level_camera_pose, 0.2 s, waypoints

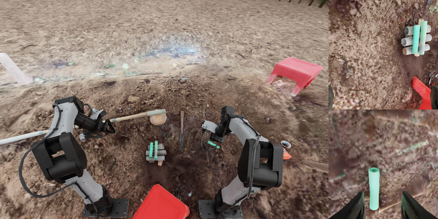R 300 727 433, -12 96 24, 42 -17 89, 39. L -291 634 391, 50 86 6, 86 -50 -3, 96. Camera 835, 1 75 66, 100 -2 0
R575682358488596524542483589039 L427659348550586506586450497096

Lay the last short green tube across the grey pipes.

R577685357484596523541486590039 L427659348550586507586450497096
